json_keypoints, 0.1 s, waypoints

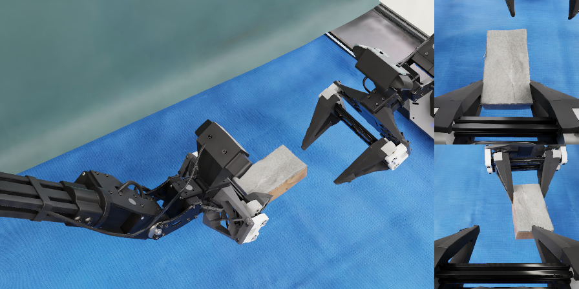R -2 -92 151, -2 88 -48, 100 2 1, 69. L 36 1 106, 7 -87 -48, -100 -8 0, 46. Camera -292 278 741, 53 -33 -78, -53 -85 0
{"right": {"points": [0.1, -197.4, 208.3, -46.4, -93.0, 150.9, 42.2, -90.9, 151.4]}, "left": {"points": [27.8, 105.8, 163.2, 3.7, -1.7, 105.4, 69.3, 3.5, 105.7]}}

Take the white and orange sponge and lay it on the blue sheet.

{"right": {"points": [0.7, -195.1, 203.9, -45.5, -91.0, 145.7, 43.0, -89.2, 146.0]}, "left": {"points": [14.3, 118.8, 157.8, -7.6, 13.6, 97.8, 47.1, 16.4, 97.8]}}
